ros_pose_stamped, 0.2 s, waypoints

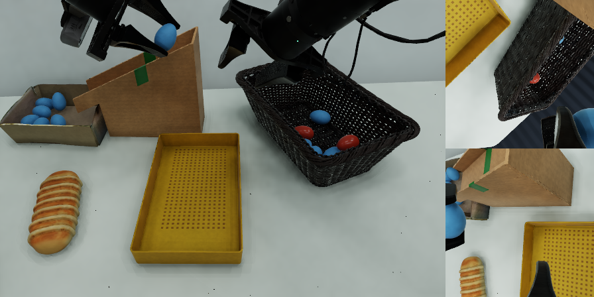R 436 -9 202, 44 52 -73, 6 -83 -55, 53. L 477 104 230, 21 -71 -67, 71 -36 60, 36. Camera 29 13 416, 75 2 -66, 1 -100 -2
right_pose: {position: {x: 0.4361, y: -0.0087, z: 0.2016}, orientation: {x: -0.930, y: 0.040, z: -0.226, w: 0.288}}
right_gripper: {position: 0.0535}
left_pose: {position: {x: 0.4768, y: 0.1041, z: 0.2295}, orientation: {x: 0.822, y: 0.402, z: -0.068, w: 0.399}}
left_gripper: {position: 0.0363}

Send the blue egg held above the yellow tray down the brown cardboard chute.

right_pose: {position: {x: 0.4539, y: -0.0327, z: 0.1827}, orientation: {x: -0.939, y: 0.089, z: -0.238, w: 0.231}}
right_gripper: {position: 0.0539}
left_pose: {position: {x: 0.4967, y: 0.1103, z: 0.2307}, orientation: {x: 0.849, y: 0.378, z: -0.027, w: 0.368}}
left_gripper: {position: 0.0000}
